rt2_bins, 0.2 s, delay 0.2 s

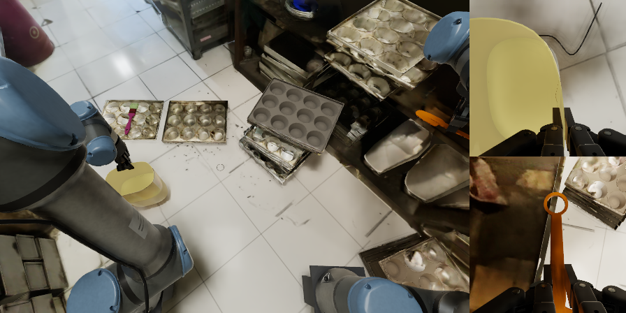R 436 -587 499, -22 -27 -94, -79 62 1, 15. L 416 440 216, -11 -3 -99, 94 31 -11, 5. Camera 76 1 1007, 44 2 -90, 3 -100 -1

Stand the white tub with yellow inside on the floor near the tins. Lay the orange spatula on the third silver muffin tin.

0 132 190 142 128 128 179 255 128 128 128 128 128 128 255
